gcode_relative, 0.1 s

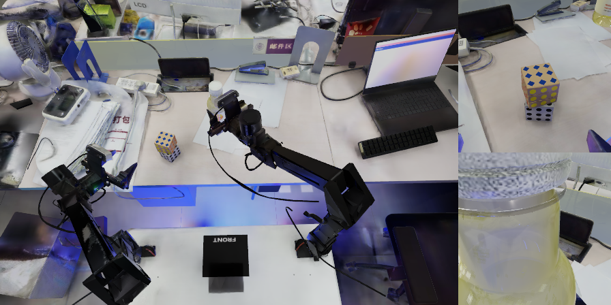R 406 8 248, 80 58 -17, 59 -81 0, 61. L 256 306 199, 79 -51 -33, -53 -85 3, 87. Camera -143 -30 951, 48 1 -88, -3 -100 -2

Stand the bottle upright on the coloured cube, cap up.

T1 G91 G1 X-3.5 Y25.0 Z1.6 A0.0 B0.0 C2.4 S20.3
T2 G91 G1 X0.0 Y0.0 Z0.0 A0.0 B0.0 C0.0 S87.8
